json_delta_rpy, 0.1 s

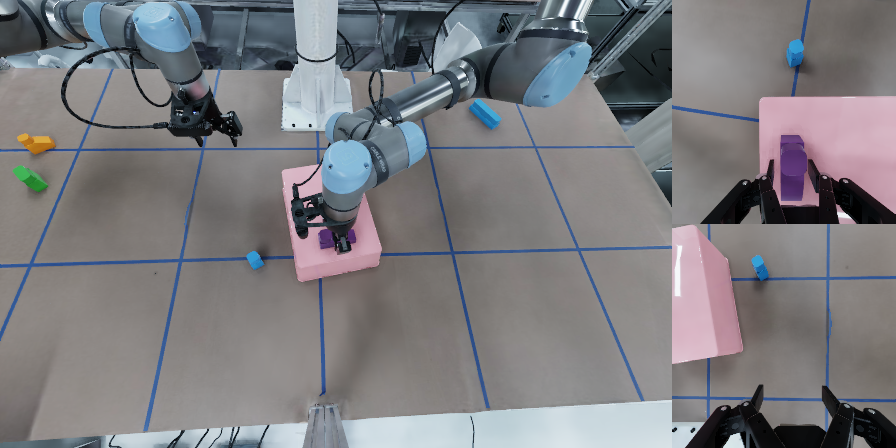R 329 -274 172, 0 0 -100, -1 -100 0, 87. L 595 34 126, 0 0 -100, -99 -17 0, 54. Camera 861 -12 789, -42 6 -91, 5 100 5

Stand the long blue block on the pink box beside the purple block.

{"left": {"position": {"x": -0.3, "y": -0.6, "z": 6.7}, "rotation": {"roll": 0.1, "pitch": 0.1, "yaw": 0.1}}}
